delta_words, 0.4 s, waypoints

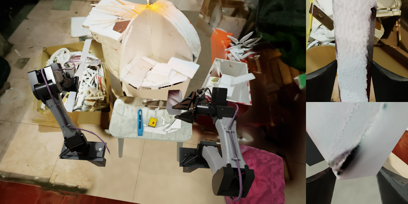R 120 737 338, -88 36 31, 27 91 -31, 62. L -519 1037 625, -1 91 42, 100 3 -4, 53. Camera 1389, 2 89 46, 100 -2 0

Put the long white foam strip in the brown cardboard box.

R left 16 up 16 near 4 tipnear 3 ccw 1 tipleft 6 close 40 L right 20 down 50 away 40 tipaway 1 tipright 2 close 40
